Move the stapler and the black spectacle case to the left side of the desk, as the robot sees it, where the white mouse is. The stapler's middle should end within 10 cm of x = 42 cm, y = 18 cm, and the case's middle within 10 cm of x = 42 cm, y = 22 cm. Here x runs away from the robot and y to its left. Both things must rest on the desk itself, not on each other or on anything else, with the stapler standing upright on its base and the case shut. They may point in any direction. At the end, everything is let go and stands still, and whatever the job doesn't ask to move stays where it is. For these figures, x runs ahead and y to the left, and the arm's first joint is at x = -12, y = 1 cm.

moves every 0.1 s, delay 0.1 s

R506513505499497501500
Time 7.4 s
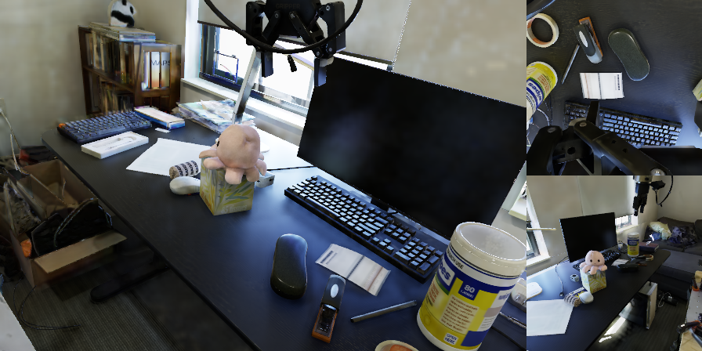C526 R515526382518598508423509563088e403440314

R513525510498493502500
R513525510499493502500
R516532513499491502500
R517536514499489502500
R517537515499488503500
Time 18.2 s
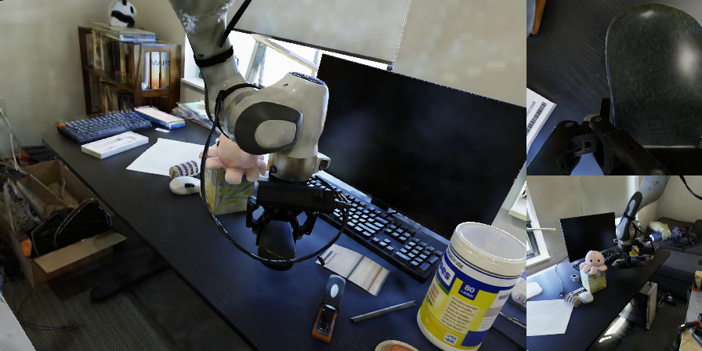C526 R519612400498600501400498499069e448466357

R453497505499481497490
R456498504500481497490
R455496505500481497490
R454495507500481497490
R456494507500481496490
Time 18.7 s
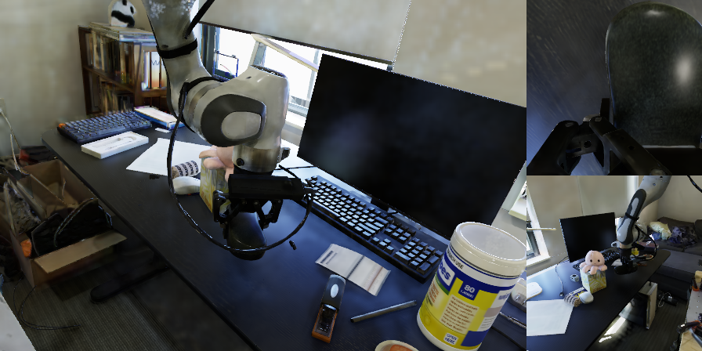C526 R502613405497600500403497477069e442462357

R455494509501481496490
R454494511501480496490
R456494511501481497490
R457494513501481497490
R458494516501480497490
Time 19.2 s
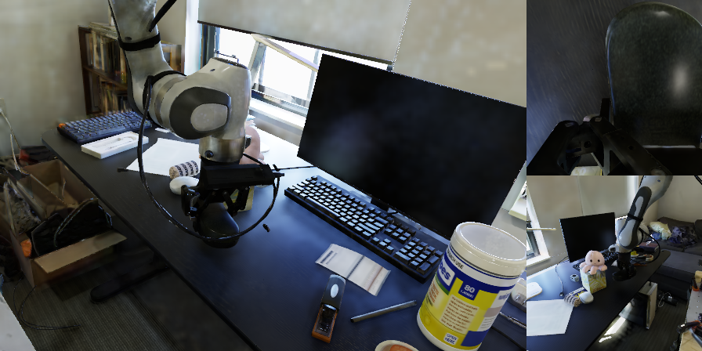C526 R485612410497600499411497455069e437458358

R461495516501481497490
R460495519502485497490
R460496521502488497490
R462496521502490497490
R462496524501494497490
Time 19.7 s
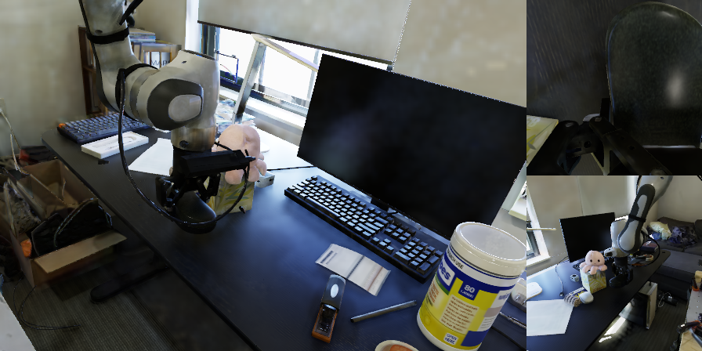C526 R470612418497600499422497438069e432457359

R463496527501497497490
R463496528501500497490
R465496532501501497490
R467497535501501497490
R469498536501502497490
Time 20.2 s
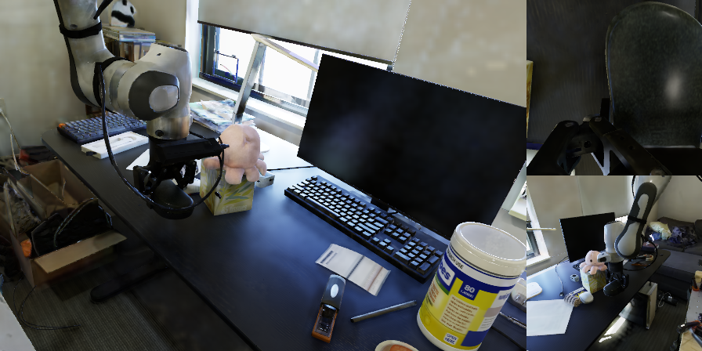C526 R456611428498600499425498434069e426457363

R469500537500502498490
R470502539
R471505539
R471507541
R471508541
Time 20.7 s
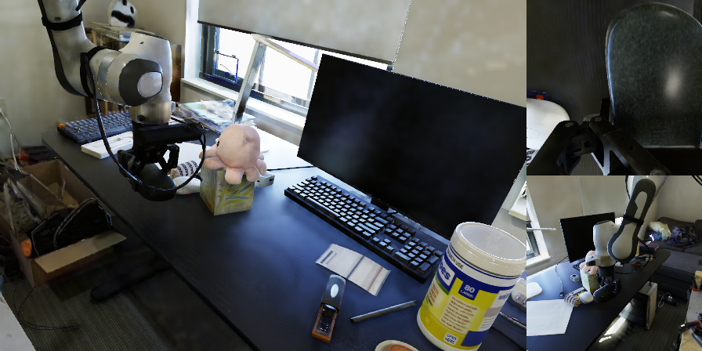C526 R443609441498600500425498434069e421458367

R471509541
R475519539
R480527536500502497490
R485533531500502497490
R490532526500502497490
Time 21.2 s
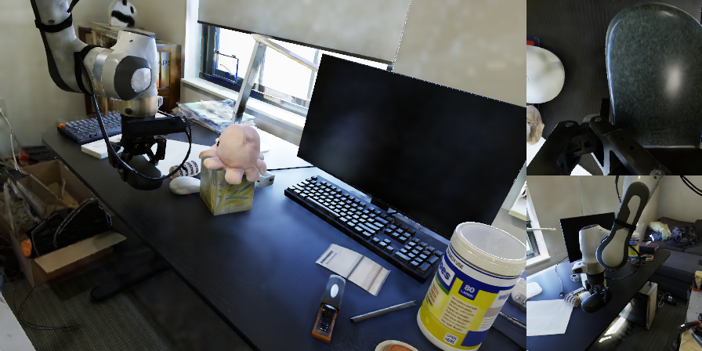C526 R433612453498600500425498434069e419463373

R496531520
R501528515500501497490
R504526511501501497490
R505523510501501497490
R505520509502501497490
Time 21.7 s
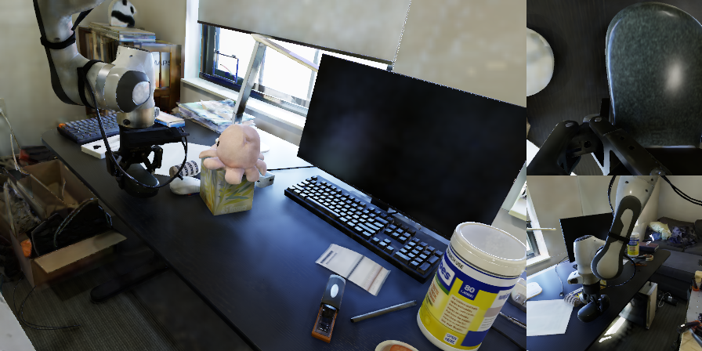C526 R430620457497600498425497434069e419470380

R504518509502501497490
R504514505502501497490
R503510501502501496490
R503508499502501496490
R503506499502501496490
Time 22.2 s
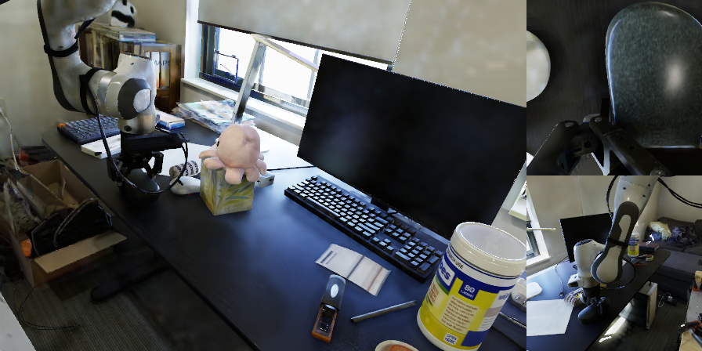C526 R430623458497600498425497434069e420472382

R502506499502501497490
R501506499502501497490
R501506499502501497490
R501506499502501497490
R501506499501501497490
R501505499501501497490
R500504500
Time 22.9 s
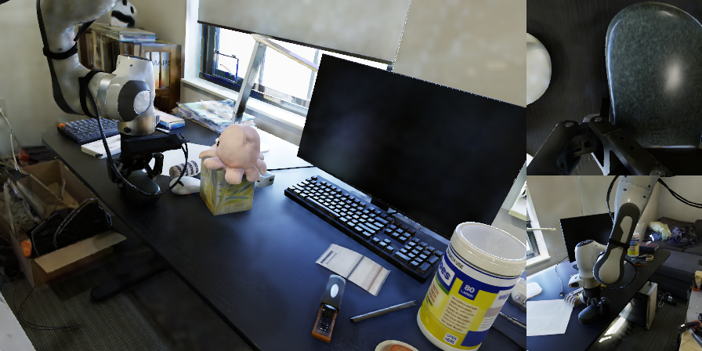C526 R431624457498600499425498434069e419472382

hold
hold
hold
R502499500
hold
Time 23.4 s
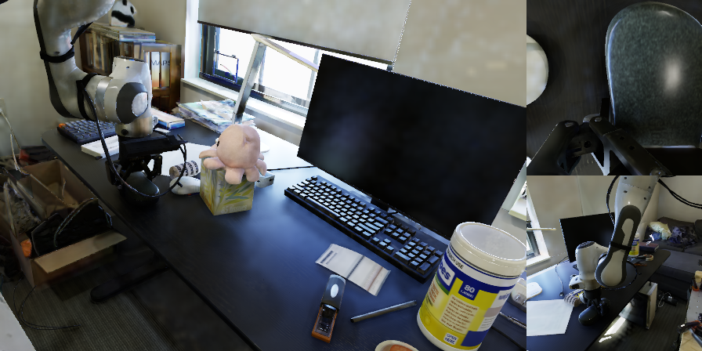C526 R430625457500600500424500435069e418473383

hold
hold
R500499501500500500519
R500499501500500500519
R500499501500500500519
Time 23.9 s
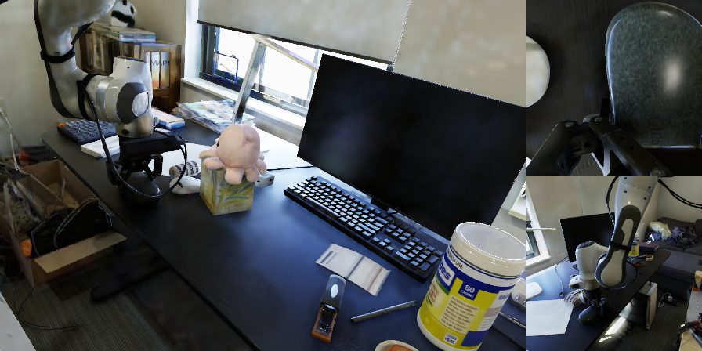C526 R431625457500600500424500435073e418473383

R500499500500500500512
hold
hold
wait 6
R499485496
R498471492
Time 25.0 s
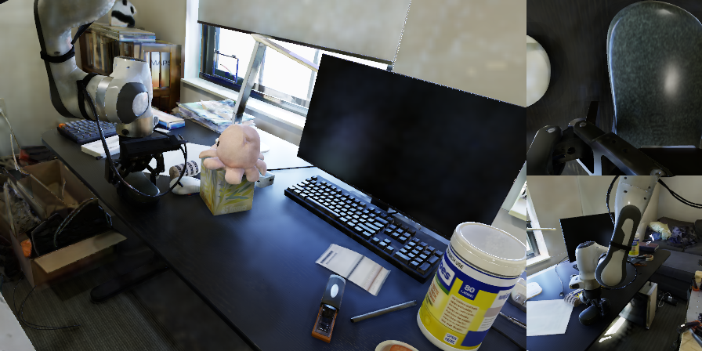C526 R431625458500600500424500435088e418472382

R498450491
R497435488
R497424485
R497421483
R507430472498503502500
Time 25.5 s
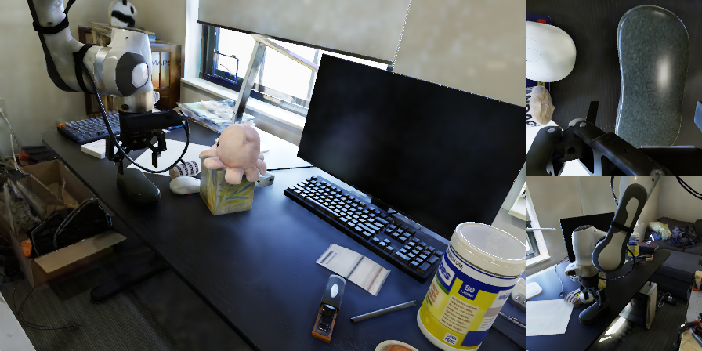C526 R432607459502600501424503435088e416463374

R516440462498505503500
R524463454498508503500
R527481451499509504500
R524494455499508504500
R524501456499508503500
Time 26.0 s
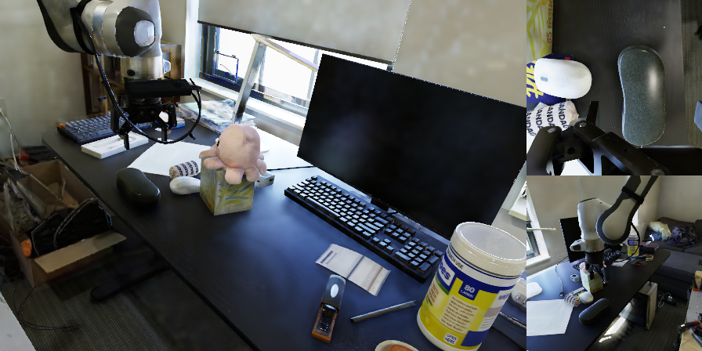C526 R441589449503600501418502443088e415451359

R524502458500509503500
R524501459501509503500
R526500460501510502500
R528499460502510502500
R528499462502510502500
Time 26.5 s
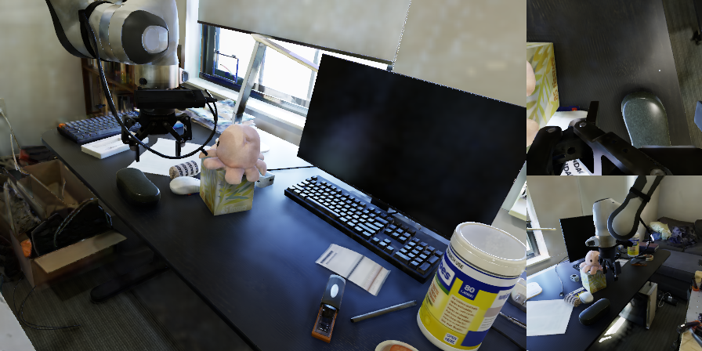C526 R452589434502600498411501454088e416448352

R529499463502510502500
R530499464502510502500
R531499466502509502500
R532500467502509502500
R534500469502509502500
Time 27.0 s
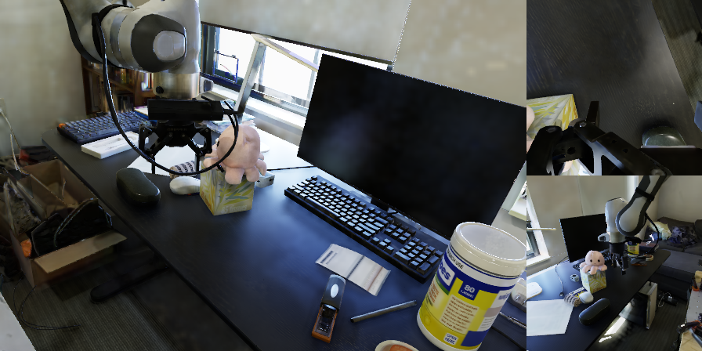C526 R465589421501600498405501468088e418447347

R534500471502509502500
R535500472502509502500
R536500474502509501500
R537500475502509501500
R538500477502509501500
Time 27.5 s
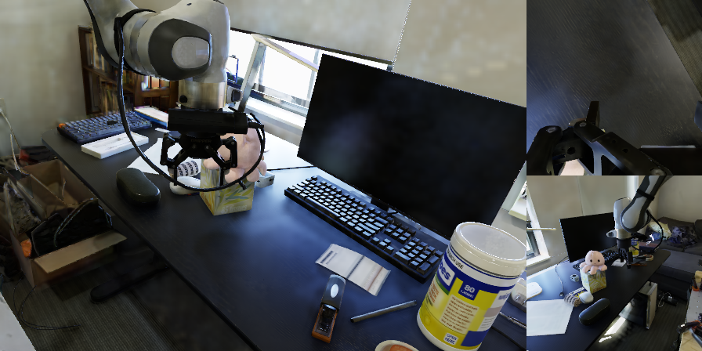C526 R479589410501600498402501482088e421446345

R540500479502510502500
R542501482502509502500
R543502483502509502500
R544505482501509502500
R544507482501509503500
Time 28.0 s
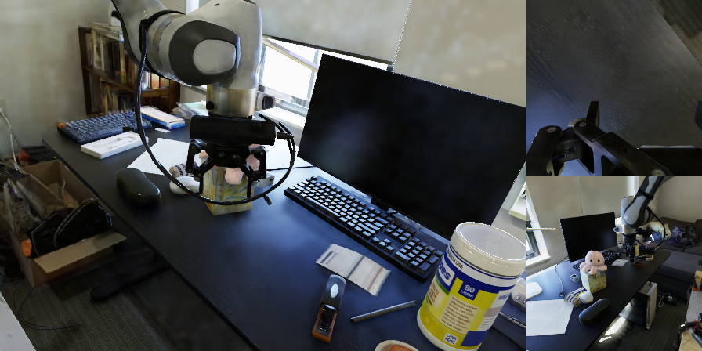C526 R494588400502600499400502497088e424447343

R544508482500509503500
R545508482500509503500
R545508483500509503500
R545507483500509503500
R546508483501509503500
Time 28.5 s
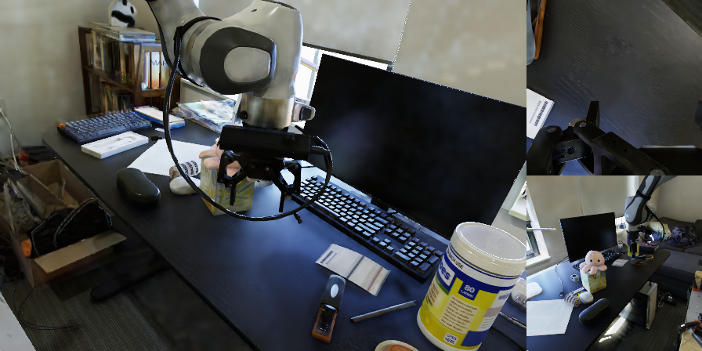C526 R510588391503600499401503512088e430449343

R545508483501509503500
R546508483501509504500
R546508482500509504500
R546508483501509503500
R545509484501508503500
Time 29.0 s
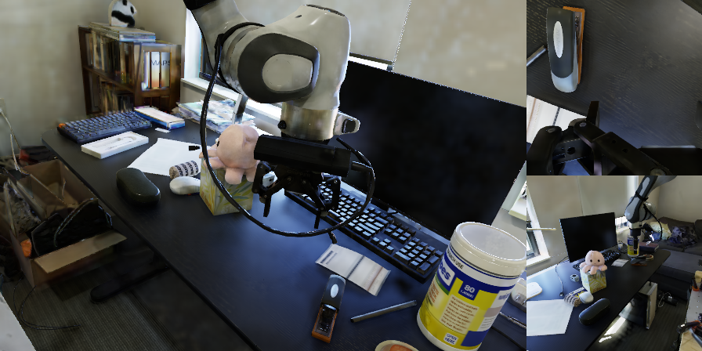C526 R526587383502600499404503526088e437452345

R541509486501507503500
R537509489501505503500
R532509492501503503500
R524509496501502503500
R520509497501500503500
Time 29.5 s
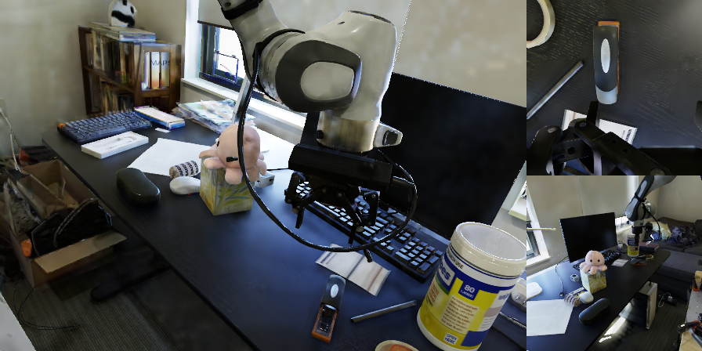C526 R539587376503600499407503536088e443456345

R517509498501499503500
R515508499502498503500
R513508499502498503500
R512508499502498503500
R512508499502498503500
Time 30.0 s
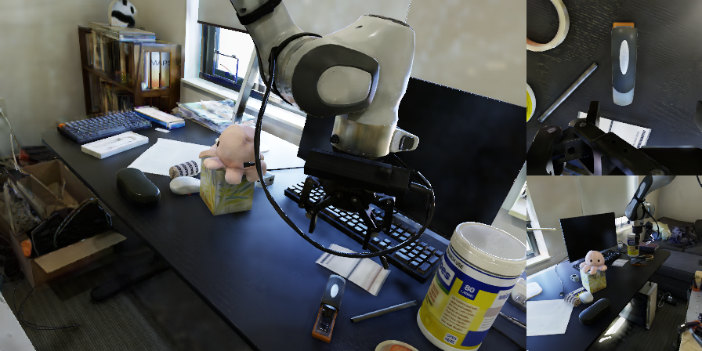C526 R544588374503600498407503537088e446458346

R511508499502498503500
R510508500502498503500
R507508501502497503500
R504508503502497503500
R503508504502497503500
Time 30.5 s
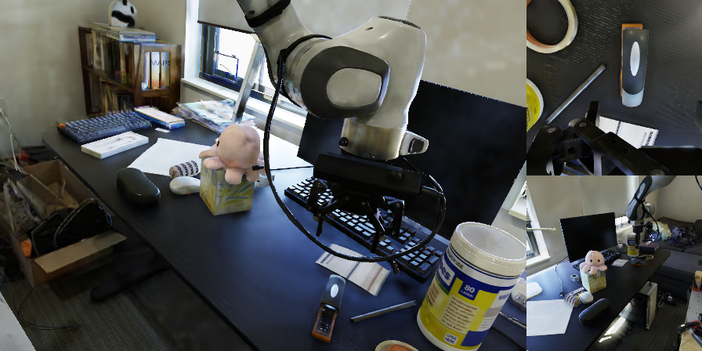C526 R547588372503600498407503538088e448460346

R502507504502498503500
R502507504502498503500
R502507503501498503500
R502505502
R502503501
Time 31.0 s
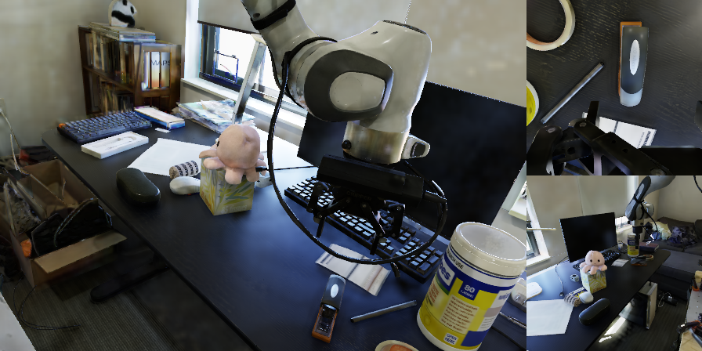C526 R547589373500600500407500536088e449461347

hold
hold
R499498501
R498498501
R498499501
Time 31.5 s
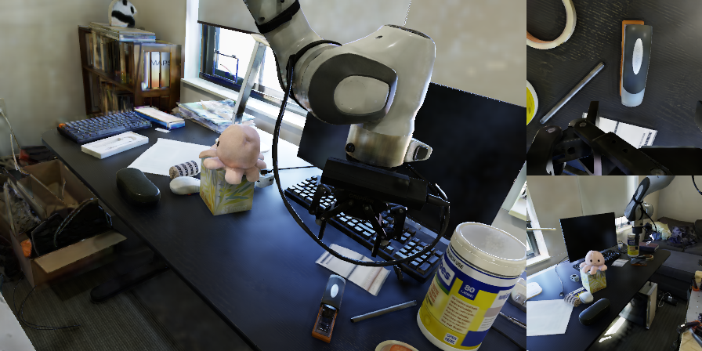C526 R548590373499600500406500535088e450462347

R498499500
R498499500
R498499500
R498499500
R498499499
R503509500500501500476
R508519501500501500476
R508534501500502499479
R510547501500502499490
R511545501
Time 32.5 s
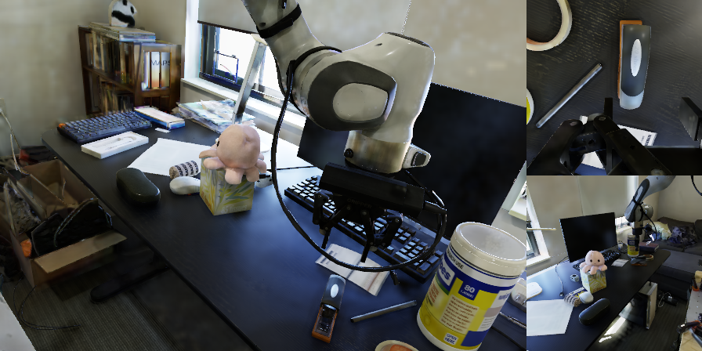C526 R548594373498600500407498536064e452464347

R511545502
R511540502
R511536503
R511530502
R510526502
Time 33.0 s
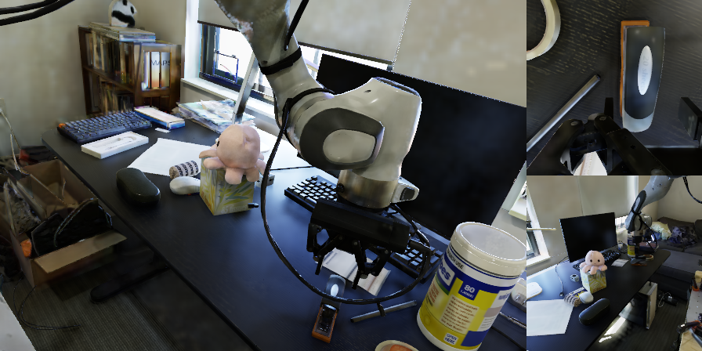C526 R548608373498600500408498538063e458470350

R510522502
R509519502
R509516502
R509514502
R506511501
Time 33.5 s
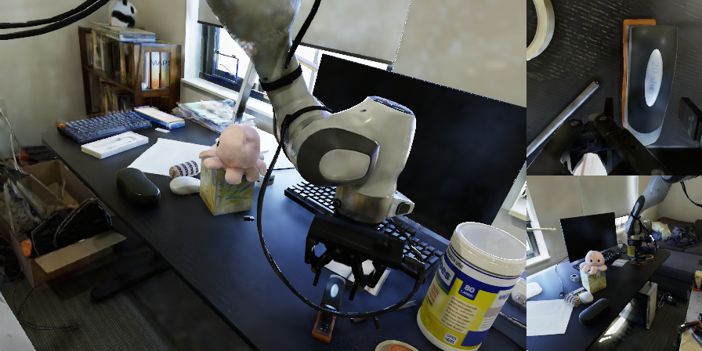C526 R548614373498600500408498538063e460474351

R503509499
R501507499
R501506499
R501505499
R501505498
R501505498
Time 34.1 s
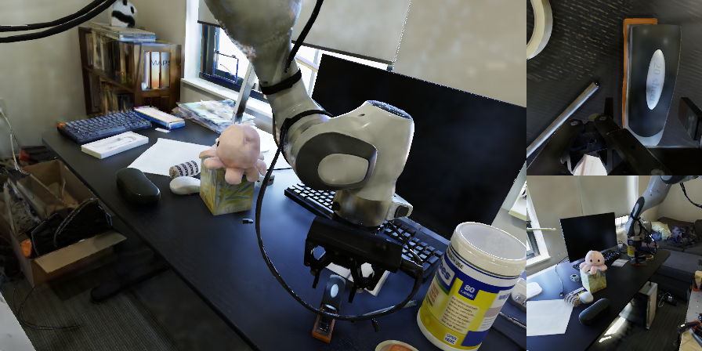C526 R548615373498600500408498538063e461475351

R500505498
R500504499
hold
hold
hold
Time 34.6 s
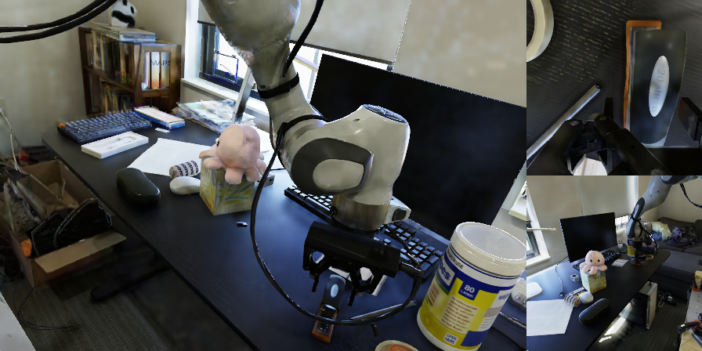C526 R548617372500600500407500537063e461475352

hold
R500499501500500500460
R500499501500500500460
R500499501500500500460
R500499501500500500460
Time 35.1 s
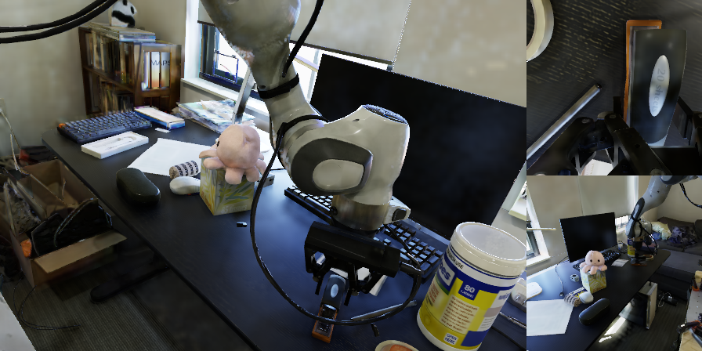C526 R548617372500600500407500537045e461475352

R500499500500500500460
R500499500500500500467
R500499500500500500467
R500499500500500500467
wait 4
R496485499
R491471498
R478461506
